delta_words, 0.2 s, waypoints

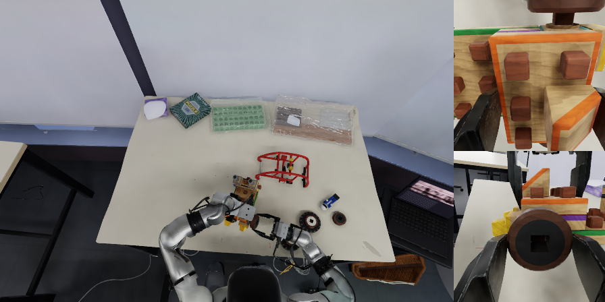R 108 901 186, -93 4 35, 34 -16 93, 51. L 38 895 227, 33 94 5, -34 16 -93, 63. Camera 1021, 0 88 48, 100 0 0

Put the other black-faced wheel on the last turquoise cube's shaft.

R left 2 down 1 tipaway 4 ccw 1 tipright 1 close 13 L right 0 tipaway 0 close 13
